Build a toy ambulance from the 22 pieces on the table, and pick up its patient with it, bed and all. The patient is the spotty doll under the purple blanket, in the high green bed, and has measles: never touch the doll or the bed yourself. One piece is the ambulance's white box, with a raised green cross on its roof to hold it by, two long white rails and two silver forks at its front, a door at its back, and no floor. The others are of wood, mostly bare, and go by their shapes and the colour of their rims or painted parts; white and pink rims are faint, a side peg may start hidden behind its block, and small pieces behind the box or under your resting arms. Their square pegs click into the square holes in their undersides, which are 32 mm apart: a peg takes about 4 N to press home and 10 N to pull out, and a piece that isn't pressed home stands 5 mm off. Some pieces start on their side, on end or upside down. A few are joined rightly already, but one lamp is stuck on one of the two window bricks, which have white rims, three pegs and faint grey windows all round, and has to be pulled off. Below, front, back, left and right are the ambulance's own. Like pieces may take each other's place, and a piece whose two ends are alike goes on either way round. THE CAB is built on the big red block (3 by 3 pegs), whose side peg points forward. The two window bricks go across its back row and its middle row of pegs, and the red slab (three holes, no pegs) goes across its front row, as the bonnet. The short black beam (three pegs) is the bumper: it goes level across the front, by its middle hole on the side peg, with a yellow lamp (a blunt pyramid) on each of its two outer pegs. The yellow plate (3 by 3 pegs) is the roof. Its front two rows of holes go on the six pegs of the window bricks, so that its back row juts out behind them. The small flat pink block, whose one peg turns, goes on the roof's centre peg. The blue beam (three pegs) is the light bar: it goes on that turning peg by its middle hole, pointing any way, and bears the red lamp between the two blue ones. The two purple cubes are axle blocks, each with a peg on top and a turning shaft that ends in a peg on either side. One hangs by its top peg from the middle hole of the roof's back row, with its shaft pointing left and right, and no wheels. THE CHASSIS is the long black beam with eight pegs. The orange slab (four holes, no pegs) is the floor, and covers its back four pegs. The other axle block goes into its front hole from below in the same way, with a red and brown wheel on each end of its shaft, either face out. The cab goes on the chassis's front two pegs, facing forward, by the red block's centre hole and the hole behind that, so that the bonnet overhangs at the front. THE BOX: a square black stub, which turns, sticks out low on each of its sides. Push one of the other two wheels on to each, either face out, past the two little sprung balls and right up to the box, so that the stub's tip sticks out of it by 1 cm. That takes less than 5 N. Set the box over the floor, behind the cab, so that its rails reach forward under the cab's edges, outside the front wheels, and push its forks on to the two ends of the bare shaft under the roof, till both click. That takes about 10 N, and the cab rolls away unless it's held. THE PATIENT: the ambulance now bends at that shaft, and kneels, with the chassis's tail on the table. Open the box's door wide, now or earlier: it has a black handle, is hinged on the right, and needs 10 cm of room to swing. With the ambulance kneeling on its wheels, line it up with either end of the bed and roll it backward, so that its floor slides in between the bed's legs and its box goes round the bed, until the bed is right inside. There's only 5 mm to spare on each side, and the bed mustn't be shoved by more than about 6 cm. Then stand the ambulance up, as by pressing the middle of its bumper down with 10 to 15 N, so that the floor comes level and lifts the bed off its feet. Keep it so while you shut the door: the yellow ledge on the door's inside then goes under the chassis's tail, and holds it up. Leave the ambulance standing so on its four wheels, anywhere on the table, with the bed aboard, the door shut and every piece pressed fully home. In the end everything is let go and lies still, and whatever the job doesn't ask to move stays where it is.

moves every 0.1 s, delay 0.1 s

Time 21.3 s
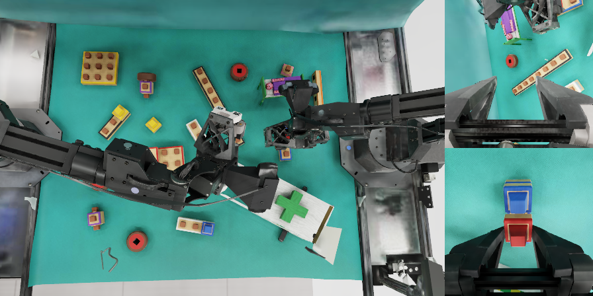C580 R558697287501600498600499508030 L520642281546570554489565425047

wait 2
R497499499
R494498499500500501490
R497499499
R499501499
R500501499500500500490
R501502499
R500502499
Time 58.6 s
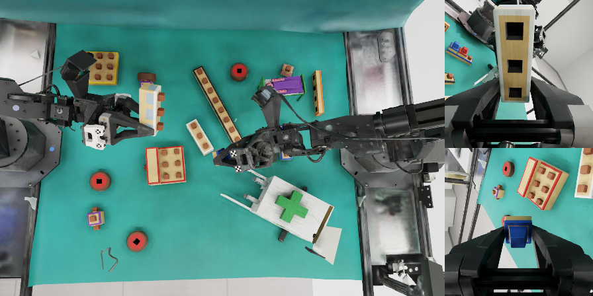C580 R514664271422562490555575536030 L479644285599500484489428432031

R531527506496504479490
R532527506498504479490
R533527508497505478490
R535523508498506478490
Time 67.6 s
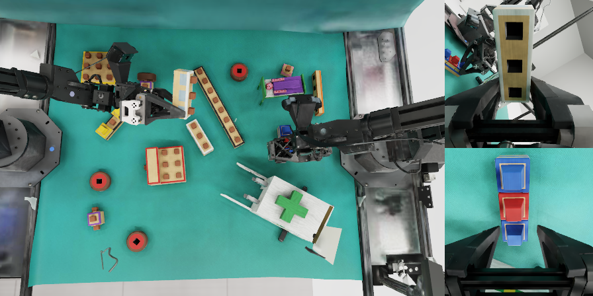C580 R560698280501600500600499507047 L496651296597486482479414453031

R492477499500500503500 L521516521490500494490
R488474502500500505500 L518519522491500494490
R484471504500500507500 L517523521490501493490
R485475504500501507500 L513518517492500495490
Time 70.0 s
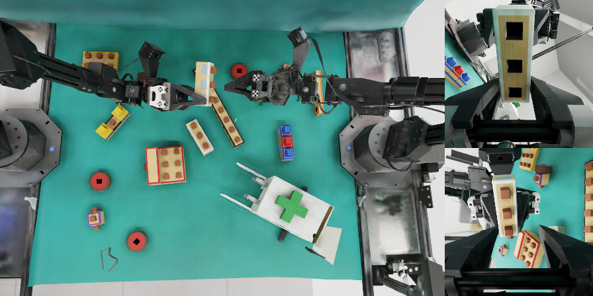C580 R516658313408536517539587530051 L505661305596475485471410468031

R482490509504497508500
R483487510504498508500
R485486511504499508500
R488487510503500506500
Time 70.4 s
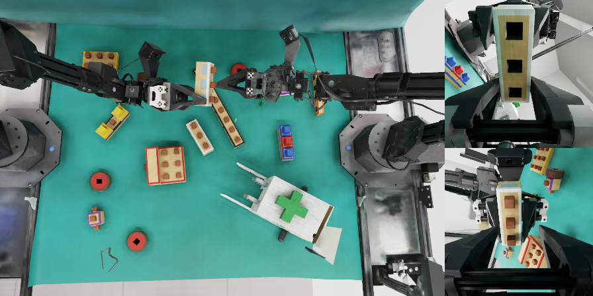C580 R512658313406530514533588533051 L505661305596475485471410468031

R489488508503501505500
R488489507503501504500
R490489507502501504500
R493490505502500503500
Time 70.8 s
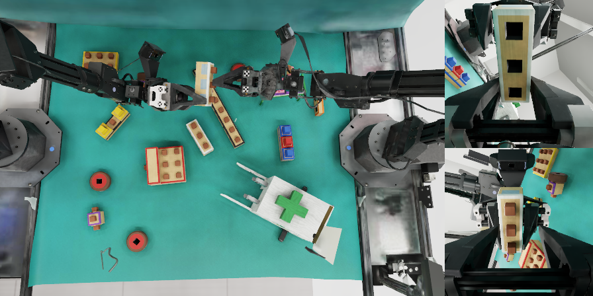C580 R510659315406529515533589533051 L505661305596475485471410468031

R496491504
R496490503502500503500
R496490504501500503500
R496490504
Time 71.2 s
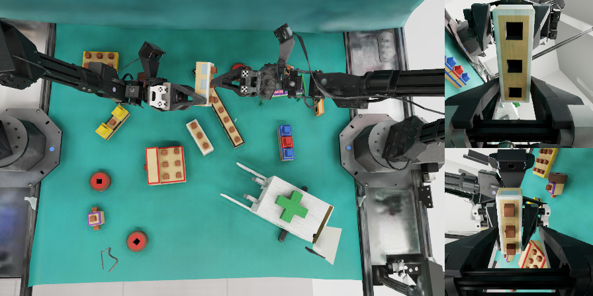C580 R510659315405529514532589533051 L505661305596475485471410468031

R496490505502501503500
R496490505502501503500
R496490504502500503500
R497490504
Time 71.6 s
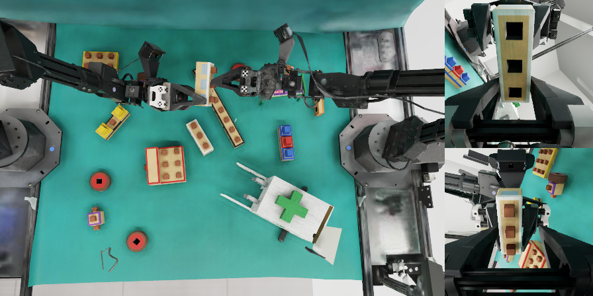C580 R509658315405529514532589534051 L505661305596475485471410468031

R498493503
R499496503
R499497502
hold
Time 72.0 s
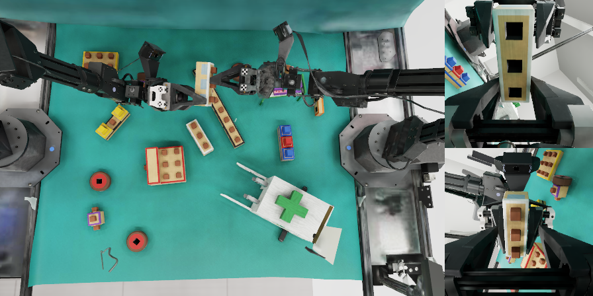C580 R509657315405527514530589534051 L505661305596475485471410468031

hold
hold
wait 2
R495500499499500500500
R489500500498500501500
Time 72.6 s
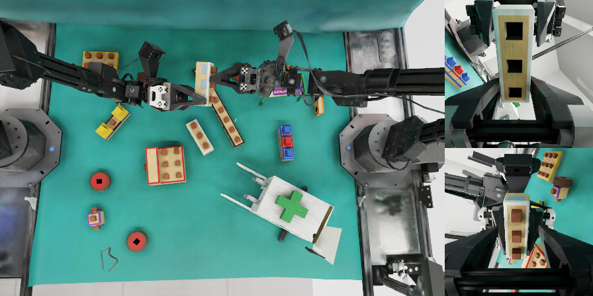C580 R509656316405527515530589535051 L505661305596475485471410468031

R485504501
R483507500
R484507498
R487507497
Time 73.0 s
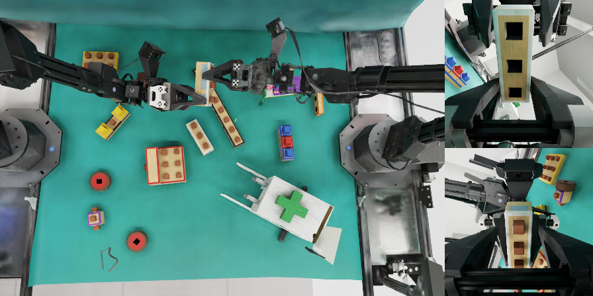C580 R504657317405526515530590533051 L505661305596475485471410468031

R490505497
R492504496
R494503496
R496503495
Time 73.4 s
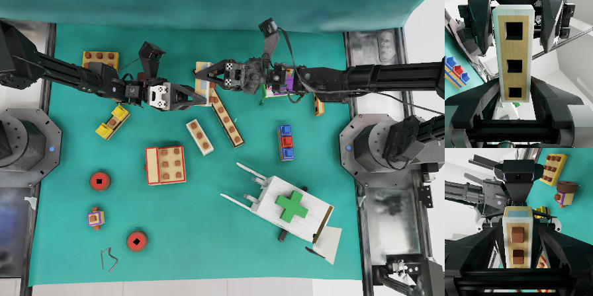C580 R501658318405526515530590532051 L505661305596475485471410468031

R498502496
R499502495
R499503495
R499503495
R499503496500499499460
R500502498500499500460
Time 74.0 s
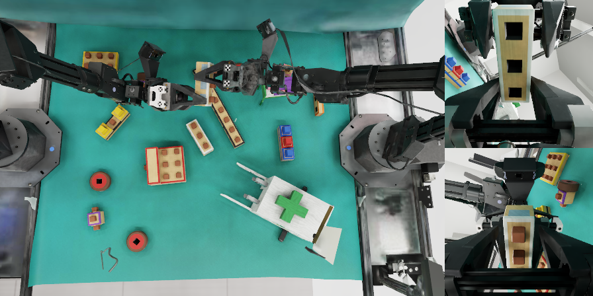C580 R500658317405526514529590533045 L505661305596475485471410468031

R500501500500500500462
R500500500500500500470
R500500500500500500470
R500500499500500500470
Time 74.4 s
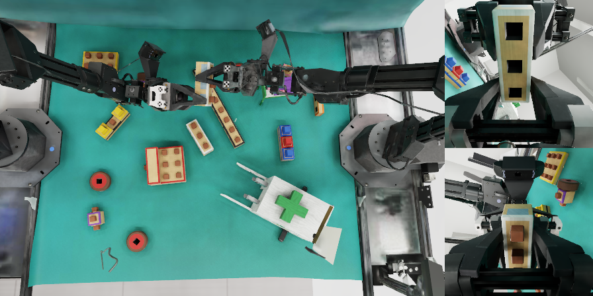C580 R500658317405526514530590533031 L505661305595475485471410468031

R500500500 L500501500500500500518
L500500500500500500518
L500501499500501500515
hold
hold
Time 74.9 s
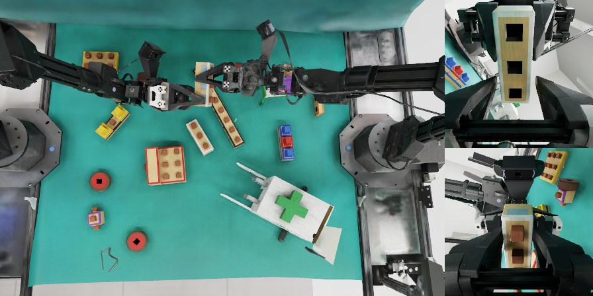C580 R500658317405526514530590533031 L505661305595475484471410468047

hold
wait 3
L495501502
L490499504500499499500
L482501505
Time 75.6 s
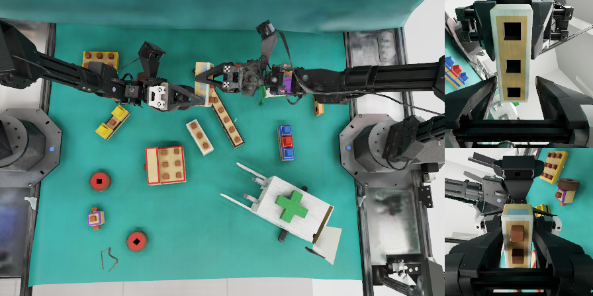C580 R500658317405526514530590533031 L504661305595474484470410468047

L475504505
L473506507503498502500
L473506509505496503500
R507506497499502494490 L481504515508492506500
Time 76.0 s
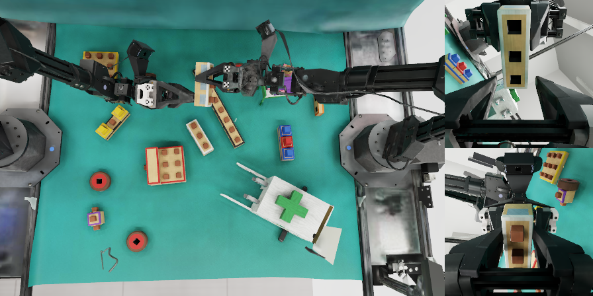C580 R500658317405526514530590533031 L496663308596475486472410466047

R513514494497503488490 L490501517511490509500
R515513491496504484490 L495501519513489512500
R515511490496505483490 L495500522514487513500
R509512490495506481490 L493501524514487513500
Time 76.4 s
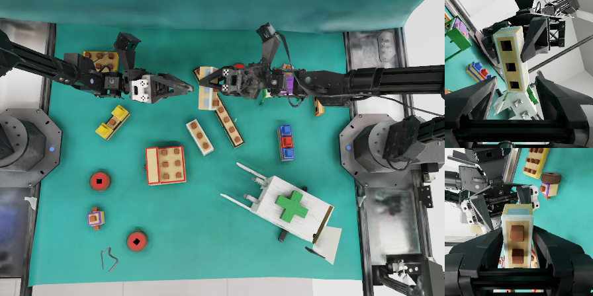C580 R504664315411543518546584528031 L494663314599488495487414450047

R503515491495506480490 L491502526513486514500
R492511490494505480490 L488502526512486515500
R485507490494505480490 L486501525512487515500
R483506486494504479490 L482503526511487516500
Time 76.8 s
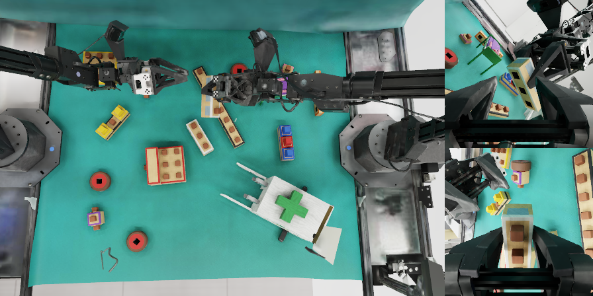C580 R503669312426565519567571519031 L491663323599504510510424436047

R484503483494503479490 L479503526510487516500
R488502477493503479490 L476503525510487517500
R490500474494503479490 L473503524509487518500
R494497469494501479490 L469504522508487519500
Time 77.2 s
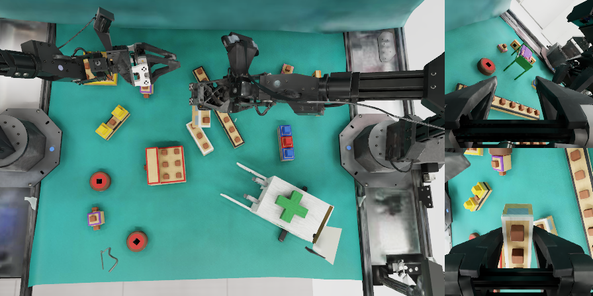C580 R499671306444581516583555512031 L485663331595518525531435431047

R497495467493501479490 L467505521506487519500
R496494465493501479490 L463506518505488519500
R494495464493500479490 L460507516504488520500
R486503466494499481490 L460508511502490519500
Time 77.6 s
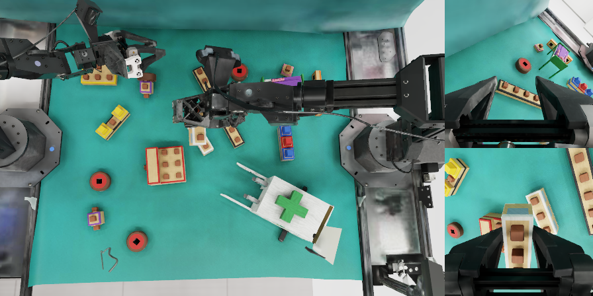C580 R497671293470595509595529509031 L472664339582537543556453432047

R479507469495499484490 L463507507501492517500
R481507478497500489490 L471508504500494513500
R482512480497500490490 L485505502499497507500
R482514480497500490490 L497502501
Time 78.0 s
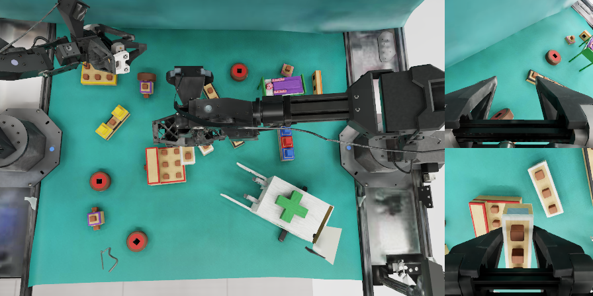C580 R490676284487599503599513510031 L463664342573548549568464436047

R484513481497499491490 L502501502500500501500
R489513484498500493490 L503500502
R493512489499500495490 L503499502
R496511492500500497490 L503500501
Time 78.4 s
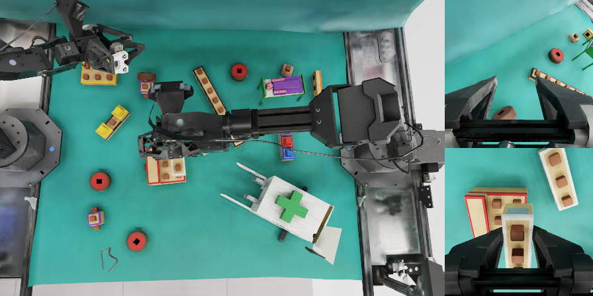C580 R486684278498600500599502512031 L463665342572548550568464436047

R496507494500501498490 L503500502
R496504495 L503500501
R498499496500501499490 L503500501
R500498498 L502500501
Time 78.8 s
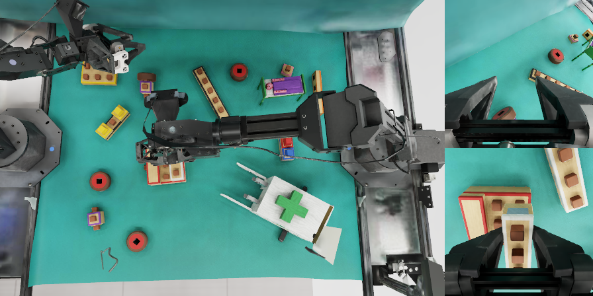C580 R485689276500600500599500513031 L463664342572548550568464436047

R501499499 L501502500
R502499499
R503500499
R503498499
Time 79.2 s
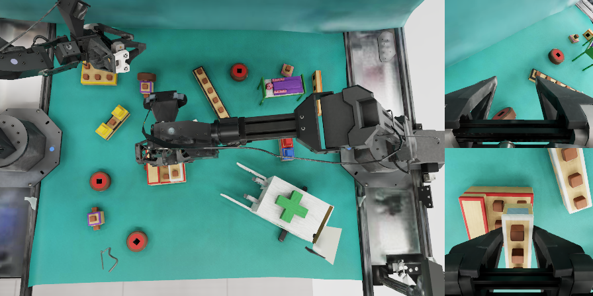C580 R484690276500600499599501513031 L463665342572548550568464436047

R501494500
R501494499
R500492499
R500492500
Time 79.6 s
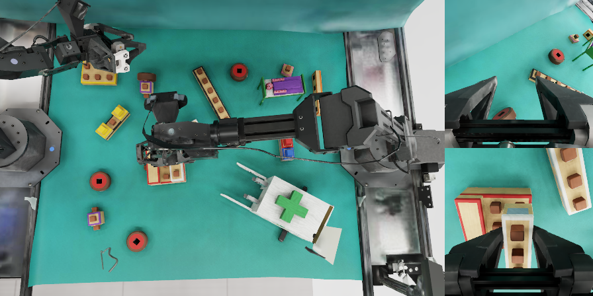C580 R485691276501600499599499513031 L463665342572548550568464436047

R500492499
R499491500
R499492500
R499493500
R499494500
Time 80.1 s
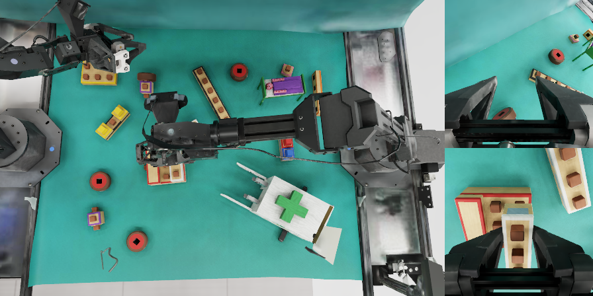C580 R485690276501600500599499512031 L463665342572548550568464436047

R499494500
R499494500
R500496500
R499495500
R499497500
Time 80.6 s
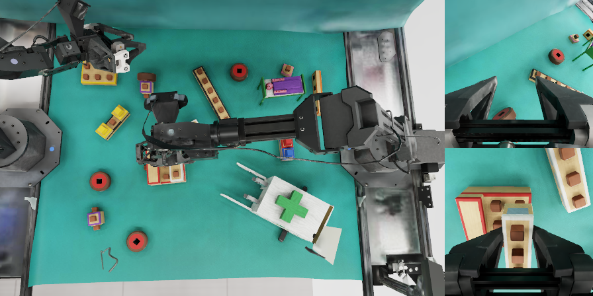C580 R485689276501600500599499512031 L463665342572548550568464436047

hold
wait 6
R500494502500500502490
R499489505500501503490
R501497504
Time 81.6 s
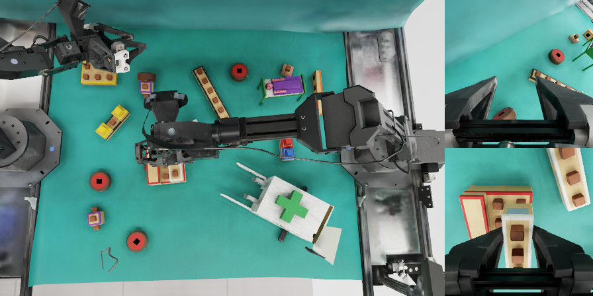C580 R484686276497600500599503512031 L463665342572548550568464436047

R504510503500501499490
R506516503500501497490
R506517502500500496490
R506518502500500496490
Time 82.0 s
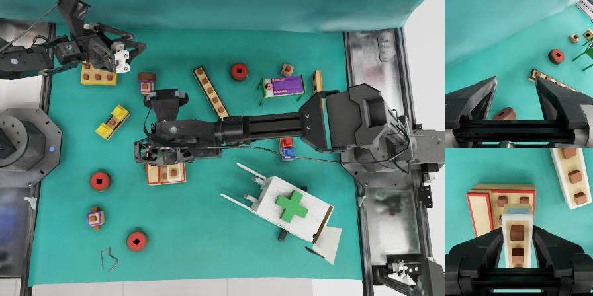C580 R484686276496600500599504511031 L463665342572548550568464436047

R505519502500500496490
R506520502500500496490
R506523502500500496490
R506525502500500495490
R506523502500500495490
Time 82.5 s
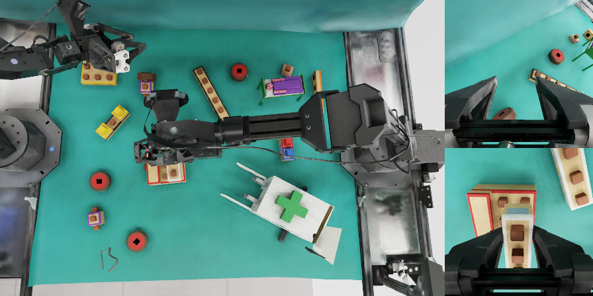C580 R483686276496600500599504511031 L463665342572548550568464436047

R507521503500501495490
R506518503500501496490
R506518502500500496490
R505515502500500497490
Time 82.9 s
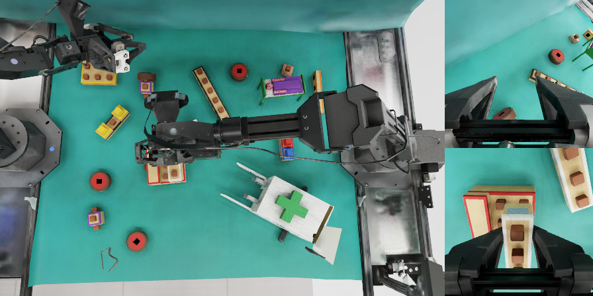C580 R484689276497600500599503511031 L463665342572548550568464436047

R504510503
R502505502
R501502501
hold
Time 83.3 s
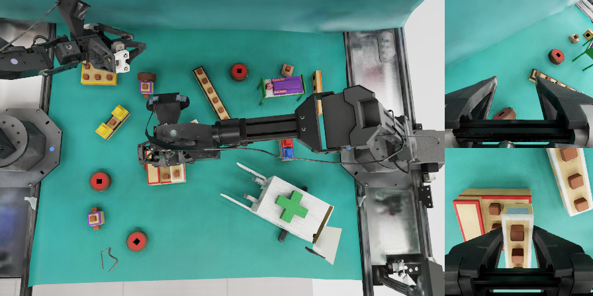C580 R485692276499600500599501511031 L463665342572548550568464436047

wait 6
R500500501
R501501501
R501501501
R501502501
R500502500
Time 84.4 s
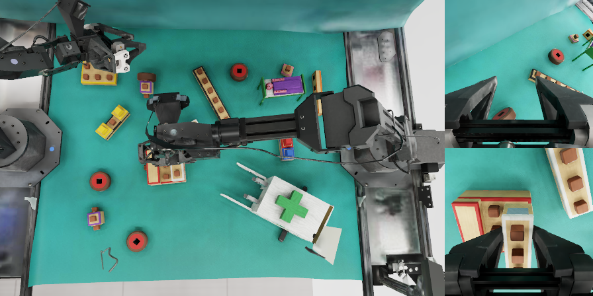C580 R485693277499600500599501512031 L463665342572548550568464436047

R500502500
R501502500
R501503500
R501504501
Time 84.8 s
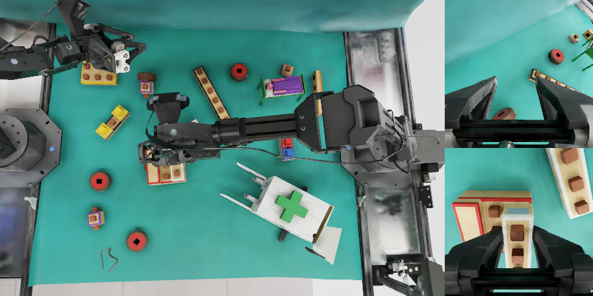C580 R485693277499600500599501512031 L463665342572548550568464436047

R501504500
R501505500
R501505500
R501505500
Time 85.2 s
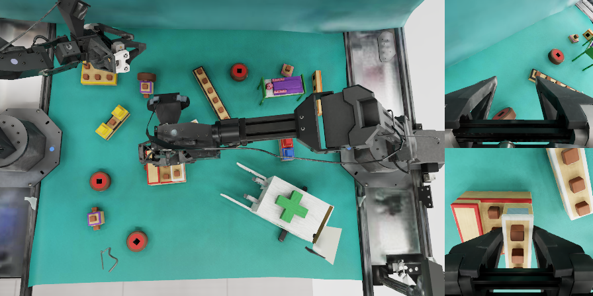C580 R485693277499600500599501512031 L463665342572548550568464436047

R501507501
R501506500
R501506500501501499490
R502506500
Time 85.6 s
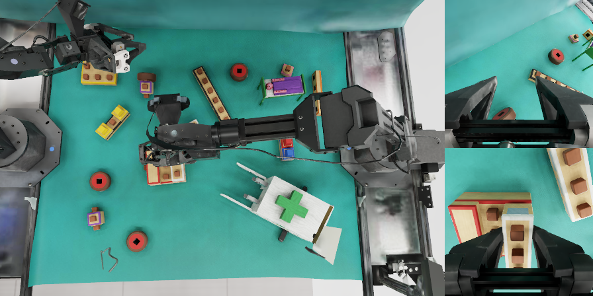C580 R485695277499600500599501512031 L463665342572548550568464436047

R502506500
R503507501
R503508501501500498490
R503510500
R504510501
R504512501
R504512501
R500500500500500500490
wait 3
R501503499
R501505499
R501505499
R501506500
R502508500
R503511500500500498490
R503513501
R505516500
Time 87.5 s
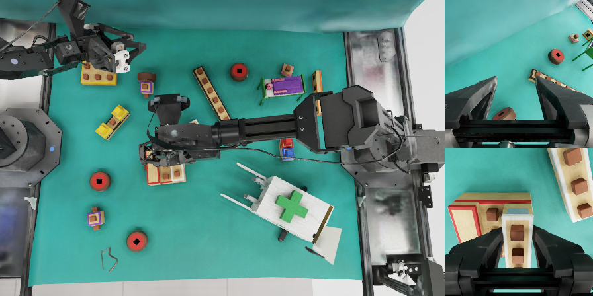C580 R485695277498600500599502512031 L463665342572548550568464436047

R505518500500500497490
R506520500500500496490
R507522499500500496490
R508523499501500495490
R508523500501500495490
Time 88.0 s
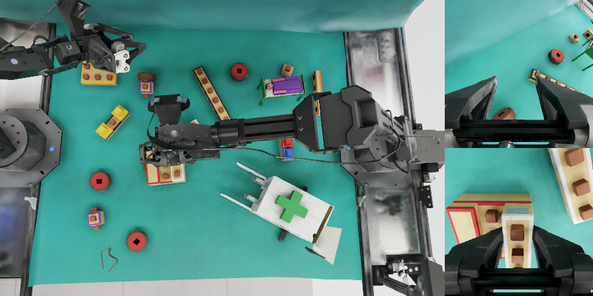C580 R485696277499600499599501512031 L463665342572548550568464436047

R500500500500500500490
R500500500
R501503500
R502504500
R502504500500500499514
R502504500500500499509
R502503500500500499507
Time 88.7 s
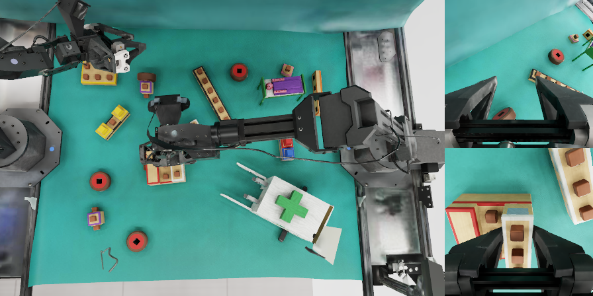C580 R485696277499600499599501512040 L463665342572548550568464436047

R502503500
R501503500
R501501499
hold
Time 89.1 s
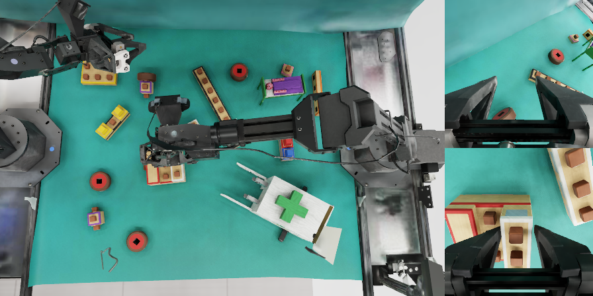C580 R485697277499600499599501512040 L463665342572548550568464436047

hold
R496486500500500502500
R491472499500500505500
R491464499500500505500
R491457499500500506500
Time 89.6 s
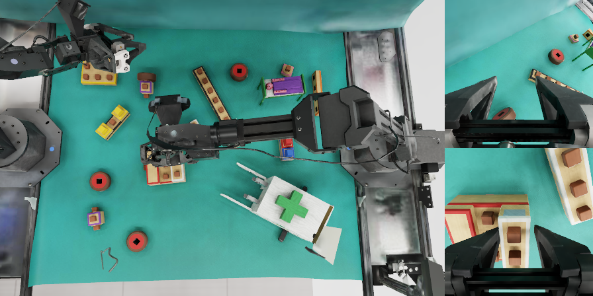C580 R485696277500600499599500512040 L463665342572548550568464436047

R494454495500499506500 L512504496498502505500
R496453491500498505500 L523508491495504509500
R503460478500495504500 L533510484494507513500
R510467466500493503500 L535511479494508514500
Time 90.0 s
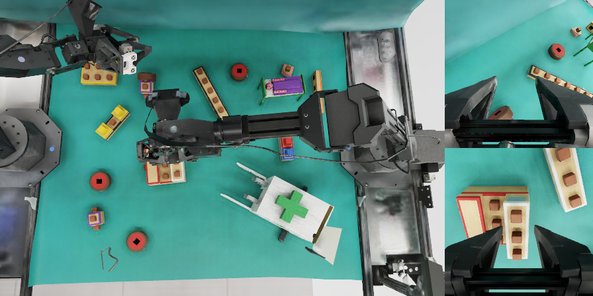C580 R486685276500600499599501512040 L469667340569557545569467435047

R510475467500493503500 L526508483495506511500
R512480465500492502500 L523507481495505510479
R514481465500492502500 L523506480496505511479
R515480464500492502500 L524507477496506511488
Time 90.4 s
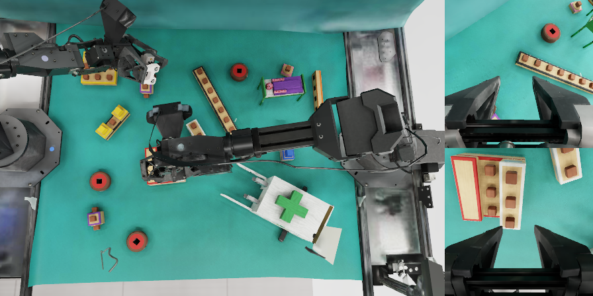C580 R490681265500600499598501521040 L478671333562569536569473432028

R517482461500491502500 L524507474496507511500
R519485460499491502500 L523506472496507512500
R519487463499491502500 L521505472497507511500
R520492464500491501500 L519504470497507512500
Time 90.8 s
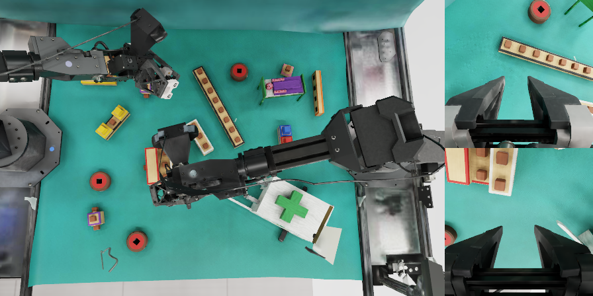C580 R497679253500600499595500530040 L486674324554579528567480428027

R521499464500491499500 L519503467497507512500
R521502466501491499500 L517503468498507511500
R522507467501491498500 L514502467498507511500
R522511470501491497500 L512502466498507511500
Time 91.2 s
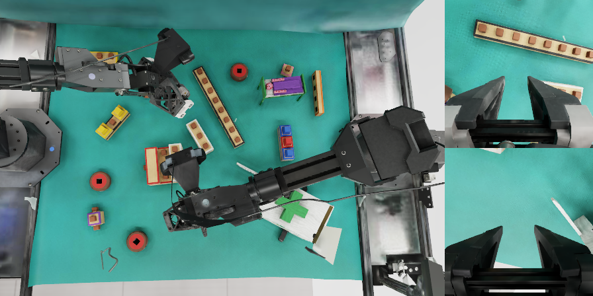C580 R504683242504600500592496540040 L491677313544587521563487424027

R523514471502491496500 L511501466498507511500
R517511480501494497500 L508499476499505507500
R519512479502494497500 L507500473499505508500
R522515478502493496500 L508500468499506509500
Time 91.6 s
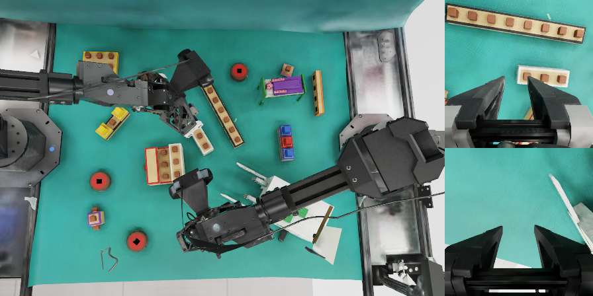C580 R511686235508600502588492547040 L494679303534592517560492420027

R523515478502493496500 L506501467499507510500
R515506483500491499500 L505505471499506508500
R506499491499490501500 L505509479499504506500
R500494497498490502500 L505510484500503505500
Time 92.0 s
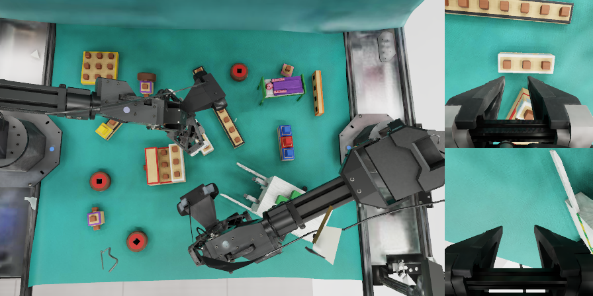C580 R516690229511599504582489555040 L496682293525596513555498416027

R499491498498493502500 L505506488500503503500
R499492498498489502500 L502505494
R499492498498486503500 L499505499500501501500
R498492498498488503500 L499502501
